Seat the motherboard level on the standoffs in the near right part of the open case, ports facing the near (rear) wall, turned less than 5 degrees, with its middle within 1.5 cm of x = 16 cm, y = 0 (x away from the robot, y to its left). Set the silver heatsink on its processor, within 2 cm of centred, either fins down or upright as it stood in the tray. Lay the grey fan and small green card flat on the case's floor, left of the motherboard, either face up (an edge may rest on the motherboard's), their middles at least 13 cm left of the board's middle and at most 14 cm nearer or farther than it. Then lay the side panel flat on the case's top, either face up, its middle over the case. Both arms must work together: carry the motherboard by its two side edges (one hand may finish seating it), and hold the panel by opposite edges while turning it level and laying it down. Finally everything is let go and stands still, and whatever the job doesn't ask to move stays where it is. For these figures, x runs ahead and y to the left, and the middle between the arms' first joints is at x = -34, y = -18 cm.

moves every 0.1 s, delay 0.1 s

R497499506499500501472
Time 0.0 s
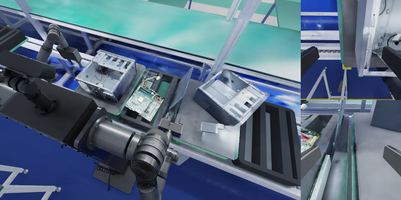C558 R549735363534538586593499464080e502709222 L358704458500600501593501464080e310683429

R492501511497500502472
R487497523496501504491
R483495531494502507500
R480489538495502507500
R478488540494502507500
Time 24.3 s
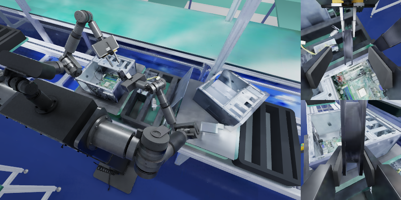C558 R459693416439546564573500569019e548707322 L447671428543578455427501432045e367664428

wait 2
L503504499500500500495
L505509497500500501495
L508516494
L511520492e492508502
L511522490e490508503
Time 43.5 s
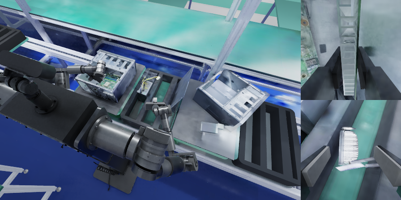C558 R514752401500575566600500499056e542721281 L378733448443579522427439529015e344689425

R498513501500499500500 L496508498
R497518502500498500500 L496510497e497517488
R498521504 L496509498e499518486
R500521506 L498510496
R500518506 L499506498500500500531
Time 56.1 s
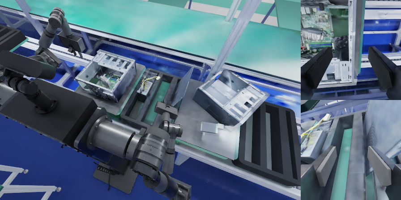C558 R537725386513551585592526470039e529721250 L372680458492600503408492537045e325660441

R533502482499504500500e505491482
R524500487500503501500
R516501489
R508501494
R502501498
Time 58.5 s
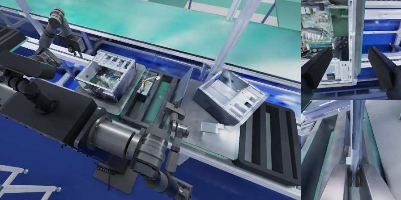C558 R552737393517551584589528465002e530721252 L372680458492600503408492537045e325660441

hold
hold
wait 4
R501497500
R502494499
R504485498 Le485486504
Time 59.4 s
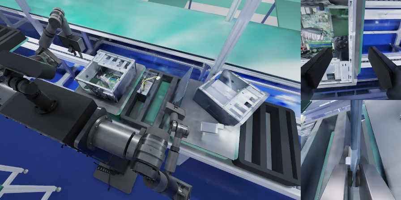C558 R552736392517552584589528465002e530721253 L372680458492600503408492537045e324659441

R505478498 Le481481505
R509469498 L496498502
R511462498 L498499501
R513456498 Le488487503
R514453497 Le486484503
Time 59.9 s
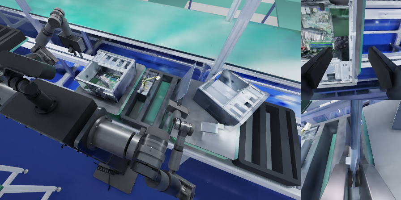C558 R555722390516554583589528464002e536720258 L373680458493600503408493538045e320654442

R510453499501499499499 L496498503498495499500
R506454502 L498497502495492498500
R496455508502496497499e522495534 L499496503492489496500
R487456513502493496499 L499495503490485494500e489492500
R480458515502492497499 L498495503489483494500e487492500
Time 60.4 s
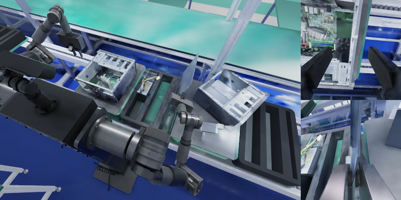C558 R554701391512554584592526470002e548717273 L373679458499600490402501522045e315651442

R477458517502491497499 L495494505489483495500
R476459518502491496499 L497494505488483494500
R476458518502491496499 L498494505488482493500
R475459518502491497499 L498494504488482494500
R475459518502491497499 L497495504488483494500
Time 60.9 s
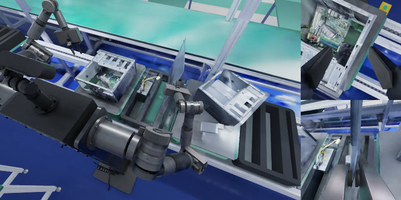C558 R541682399501553585597520487002e556710297 L371675461517594471402514487045e310650442

R474461517502490497499 L498495505488483494500
R473464517503489497499 L497495505488483494500
R470471515503487497499 L497494504488483493500
R468478513502486497499 L497495504488483494500
R467484511502485498499 L497495504488483494500
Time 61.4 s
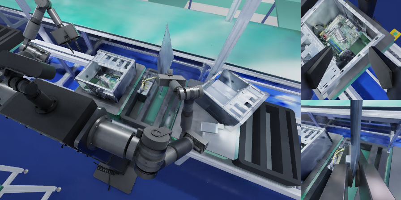C558 R526667406484552584599514510002e558701317 L371672463539583460414518453045e303653440

R466487511503484499499 L498494504489483494500
R466489510502484499499 L499490503488483494500
R466489510502484499499 L500487502488483494500
R466489510502484499499 L502484501489483494500
R466490510501484499499 L503481499488483494500
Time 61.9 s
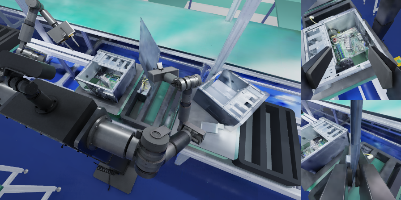C558 R509662410462549578592509538002e554698326 L371666464560569459434514426045e296657437

R465489511502484498499 L504480499488483494500
R465489511502484498499 L504480499489483494500e489516490
R464492512501484499499 L502484498491487495500e492516491
R464494514501485500499 L502488498493490496500
R463496515501486500499e474495522 L501494500496494498500
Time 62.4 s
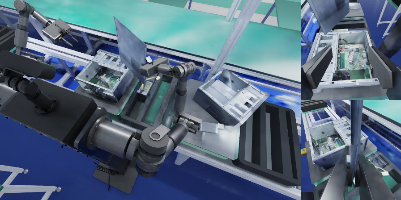C558 R491659416442549565576504565002e548693337 L374656463578553467459502409045e291664432

R462498516501487500499e471494523 L500498500499498499500
R459497516501486501499
R460498515500486500499
R461499516500487500499
R461498516501487500499
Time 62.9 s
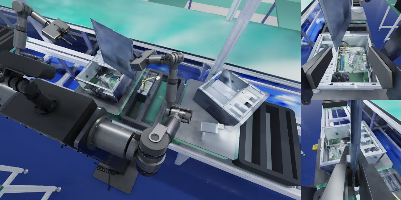C558 R469658425426549547554501584002e534688349 L374655463580551468463501407045e289665431

R464498515500487500499e469486520
R466498514500488500499e467485520
R472496509500491501499
R481498506500494500499
R492498503
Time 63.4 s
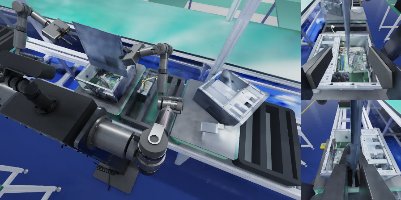C558 R454659432419549532537500593002e523683357 L374655463580551468463501407045e289665431

R497498501
R500499500
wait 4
L504500498
L508500497500499501500
L514500494501500502500
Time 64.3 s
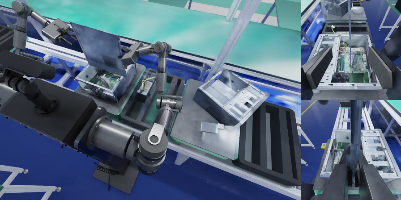C558 R453658432419549532537500593002e523682357 L375654462580552469464501407045e290665431

L520500490501500503500
L522499489
L522499490501501501500
L520500491
L517500492
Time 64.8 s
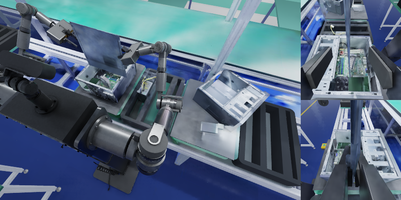C558 R453658432419549532537500593002e523682357 L385655458578555470464500407045e293666433

L512500495
L508500496
L504500498501500500460
L501500500500500500460
L500500500500500500476
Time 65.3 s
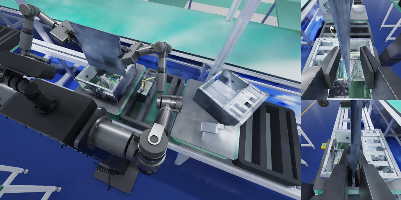C558 R453658432419549532536500593002e523682357 L389654456578555470464501407013e296667433

hold
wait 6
R498501501502500499499 L498502501502500499499
R497502502505500498499 L497504501505500498499
R494505504509500496499 L494508502509500496499
R492507505512500494499 L491511504512500494499
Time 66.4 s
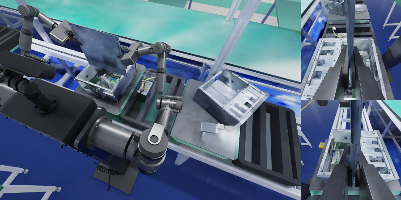C558 R452659433421549536536490593002e522683357 L388655458580554475465510407002e294670431

R490508505513500493499e487511495 L489513505513500493499
R489509506514500492499e485513494 L489514505514500492499
R487509505515499492499 L489515505514499492499
R489509505515499492499 L488516504514499492499
R490511504514500493499 L489517504514500493499
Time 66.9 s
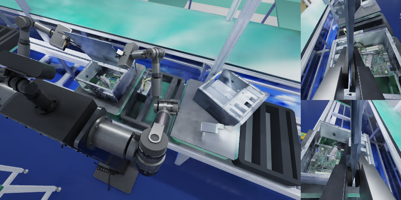C558 R447663437428548550532460586002e518690353 L382662461588547490469541414002e289683421

R490512504515500492499 L491517505515500493499
R492515503515499492499e491521485 L493518504515499493499
R494518503515499493499e492524481 L494521502514499493499
R494521502515500494499 L496523501514500493499e511533471
R496524501514500494499 L497523502515500493499e514532471
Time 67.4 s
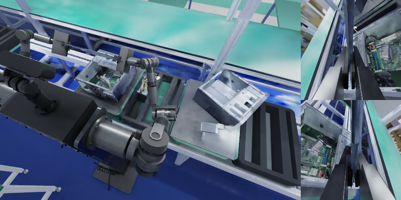C558 R443669439433541562525434571002e516699346 L379669463593537502475566429002e288697409

R497524500514499494499 L499522502514500493499
R498524501515500494499 L498523502514500494499
R498525501515500493499 L498523502515499493499
R497526501514499493499 L498524502514499493499
R497526501514499494499 L498524502514499493499
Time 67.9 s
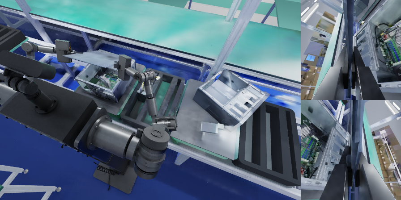C558 R442679441437528572516413547002e518710332 L378681465597523512485587453002e295711394

R498526502514500494499 L498524502515500493499
R498528501514500493499 L499524502514500493499
R499528500514500493499 L500524502514499493499e523515478
R501529500514500494499 L501526502514499493499e524513480
R501529501514499494499 L502525502514499493499
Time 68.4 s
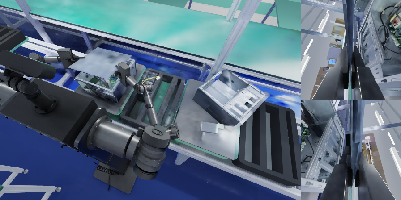C558 R441691442439512578504402518002e522717320 L377693467598506517497598482002e304719381

R501530501510499495499 L502525501511499495499
R500529501508500495499 L502525501508500496499
R500526500505500497499 L501522501504500497499
R499525499 L500521501
R499519499 L500517500e513502499
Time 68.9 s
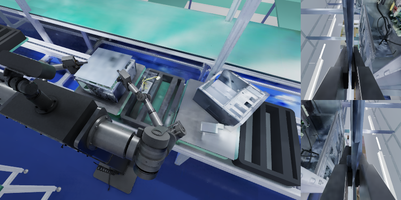C558 R442703443439502580497400501002e532717317 L377705467598496518504600500002e311722376

R498516499 L500513500e514502500
R499510500e492505494 L501506501
R499506499e487508492 L500504501
R499503499 L500502500
R499502499
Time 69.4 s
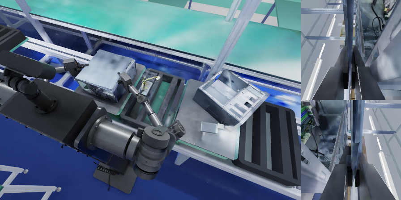C558 R442709443439503579497400501002e532717316 L377711467598496518504600499002e314723375

hold
hold
R499498500500500499514 L500499500500500500514
R499496500500500499506 L500497500500500500506
R500496500499499494500 L500496500502500504500
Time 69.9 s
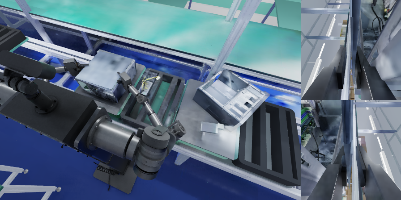C558 R441708443439503579498400502007e531717317 L377711467598496518504600498007e314723376

R500498500497499491500 L500496500504500509500
R501496503497500486511 L502495499507500513511
R499497502495501483511e474503508 L502495499508500517511e494497508
R499496501494501483512 L501495499508501518512e492496510
R500496500494500483510 L499495501508501517510
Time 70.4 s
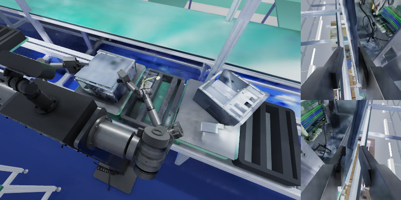C558 R441709443442525578474404512019e527717320 L378709467597517519482598507020e311722377

R506496498497499488510 L494497502506500512511
R511496496499499493508 L490498504504500507508
R517500494500500496500 L487499506502500503500
R520499493 L485499507
R523502492 L482501507e482494505
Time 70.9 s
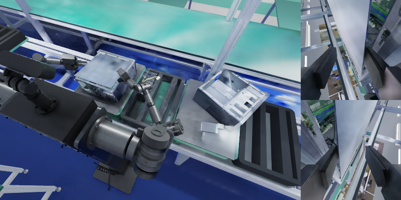C558 R446707441447537576460410516033e528714324 L374708468593530520467593513034e306720382

R524502491 L481500508e480493505
R523500491500500499516 L479499507500500501516
R521499490500500499516 L479497506500500501516
R521492486 L476490504
R521487483 L473485502
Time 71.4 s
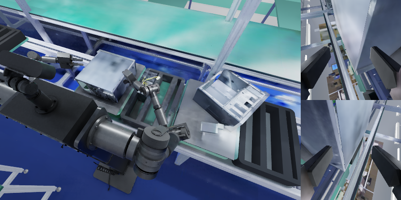C558 R457705436446537576461409516049e537714318 L364706471593530520467593514050e298717384

R519484482 L474483500
R516484482 L476482498
R510488488 L483487499
R506493493 L490492499
R503497496 L496496499
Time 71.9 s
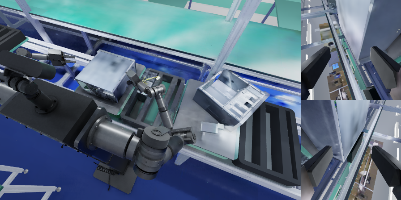C558 R464697428447537576460410516049e544713315 L353698470593530520467593514050e291713386

L498499501
L499500500
hold
hold
hold
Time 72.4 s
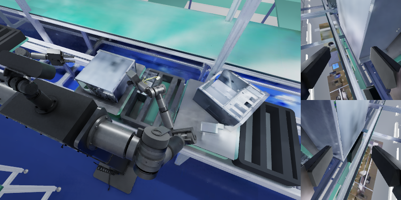C558 R464697427447537576460410516049e544713314 L352698470593530520466593514050e290713386

hold
hold
hold
hold
hold
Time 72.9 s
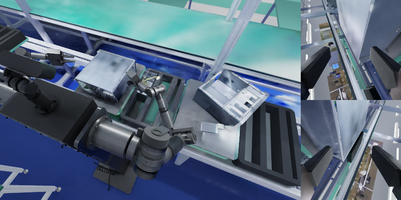C558 R464697427447537576460410515049e544713314 L352698470593530520466593514050e290713386

hold
hold
hold
hold
hold
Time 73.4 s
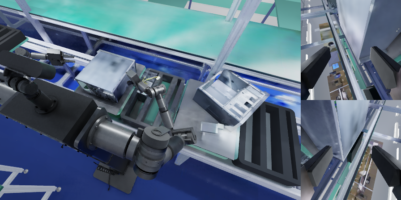C558 R464697427447537576460410515049e544713314 L352698470593530520466593514050e290713386

done
